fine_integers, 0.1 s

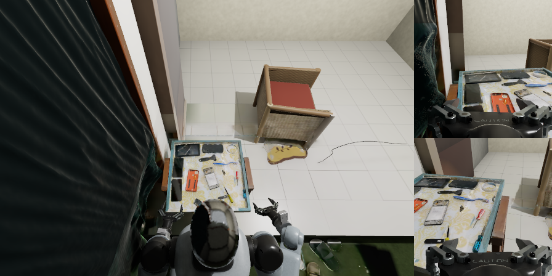R 297 -317 174, 78 24 -57, 26 -96 -5, 101. L 294 205 176, 95 -14 -28, -15 -99 1, 101. Camera -81 30 1390, 57 -2 -82, -2 -100 1
29730,-31653,17440,-26305,-3189,-13543,10100,29444,20548,17630,24365,-1727,18236,10100

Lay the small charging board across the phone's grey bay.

29993,-31252,17017,-26530,-3278,-13156,10100,29444,20548,17630,24365,-1727,18236,10100
